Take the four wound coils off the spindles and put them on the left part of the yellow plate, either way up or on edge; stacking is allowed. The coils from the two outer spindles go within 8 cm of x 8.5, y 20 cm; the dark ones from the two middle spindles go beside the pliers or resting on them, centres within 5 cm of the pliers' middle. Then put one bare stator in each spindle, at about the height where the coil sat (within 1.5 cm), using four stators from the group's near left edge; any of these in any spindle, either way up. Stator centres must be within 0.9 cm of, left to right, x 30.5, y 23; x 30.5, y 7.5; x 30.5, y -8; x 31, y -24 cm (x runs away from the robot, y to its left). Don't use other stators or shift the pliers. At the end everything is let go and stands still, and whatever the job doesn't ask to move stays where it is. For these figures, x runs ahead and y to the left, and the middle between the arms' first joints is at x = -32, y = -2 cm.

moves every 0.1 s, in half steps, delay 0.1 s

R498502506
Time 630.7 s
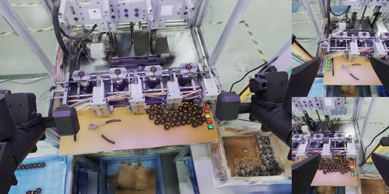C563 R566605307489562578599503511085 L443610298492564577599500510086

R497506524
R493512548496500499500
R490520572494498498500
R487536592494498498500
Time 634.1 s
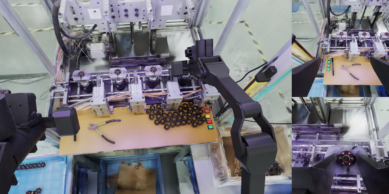C563 R552665372489575565599502514027 L443610298492564576599500510086

R500504500500500500488
R500502500500498500488
R501502498500498500488
R502490499500500500488
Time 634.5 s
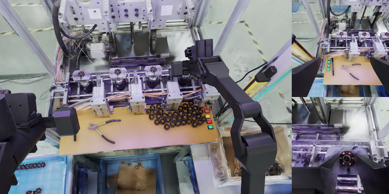C563 R552665372489575566599502515021 L443610298492564576599500510086

R500476500500500500488
R501468496500500500504
R503468488
R502468486
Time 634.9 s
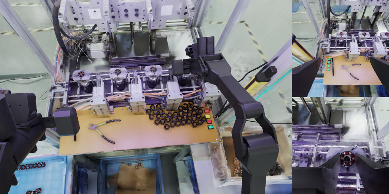C563 R552661371489575565599502515020 L443610298492564576599500510086

R502472486
R502472486
R502470486
R501474488
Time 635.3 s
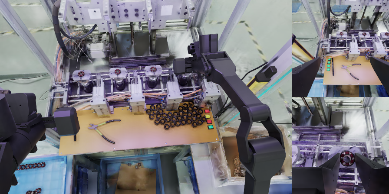C563 R553655368489575565599502515021 L443610298492564576599500510086

R500484494
R499494498
hold
hold
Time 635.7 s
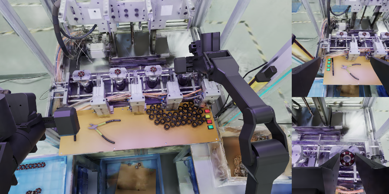C563 R553654367489575565599502514021 L443610298492564576599500510086

R500496500
hold
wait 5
R482500497500498500500
R430504483500488500500
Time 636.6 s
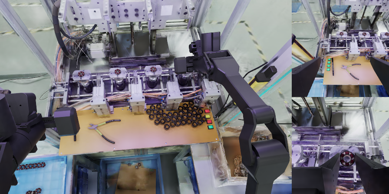C563 R552653367489575565599502515021 L443610298492564576599500510086

R365506463500474500500
R304510435500460500500
R273514406500454500500
R257512375500448500500
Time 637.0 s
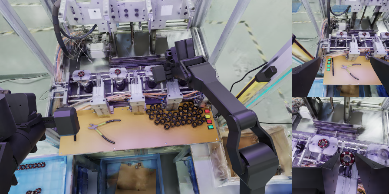C563 R518655356474575561593502538021 L443610298492564576599500510086

R262512347500446500500
R280514327500446500500
R313514322500450500500
R353512335500458500500
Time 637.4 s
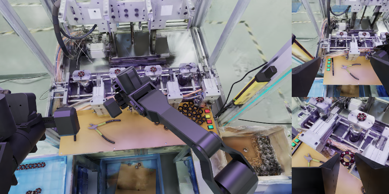C563 R475658323454575547573502569021 L443610298492564576599500510086

R397508368500468500500
R442506418500480500500
R477502469500492500500
R497500495
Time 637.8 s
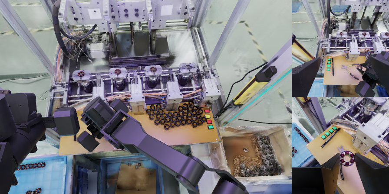C563 R461659304447575539561502579021 L443610298492564576599500510086

hold
hold
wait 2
R494512500
R490522499
